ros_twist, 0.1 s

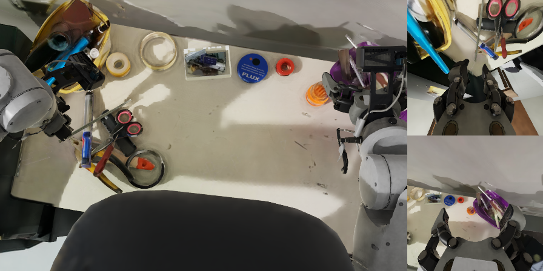R 462 -237 220, 81 14 -57, 16 -99 -1, 121. L 313 291 130, 0 -1 -100, -65 -76 1, 27. Camera 183 -1 1047, 16 2 -99, 14 -99 0

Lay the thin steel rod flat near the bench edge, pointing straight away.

right_twist: {linear: {x: 0.000, y: 0.000, z: 0.000}, angular: {x: 0.00, y: 0.00, z: 0.00}}
right_gripper: {position: 0.121}
left_twist: {linear: {x: -0.022, y: 0.021, z: -0.083}, angular: {x: 0.33, y: 0.34, z: -0.26}}
left_gripper: {position: 0.026}
